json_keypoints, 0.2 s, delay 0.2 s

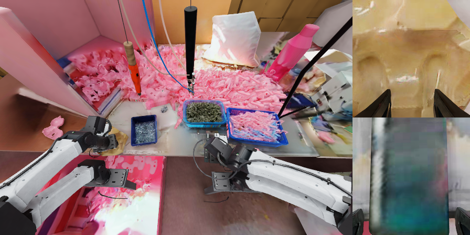R 129 -237 19, 43 0 -90, 0 -100 0, 93. L 158 317 39, 30 7 -95, 31 -95 3, 45. Camera -85 -48 663, 56 3 -82, 3 -100 -2
{"right": {"points": [78.3, -236.4, 127.5, 129.5, -180.4, 18.7, 129.2, -293.5, 19.1]}, "left": {"points": [121.8, 308.4, 153.5, 168.2, 285.8, 40.5, 147.9, 347.5, 38.5]}}

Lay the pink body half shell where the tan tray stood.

{"right": {"points": [81.3, -231.7, 163.5, 131.4, -175.0, 54.4, 130.0, -288.9, 54.0]}, "left": {"points": [117.0, 314.6, 184.1, 156.7, 294.0, 68.1, 135.1, 355.1, 68.0]}}
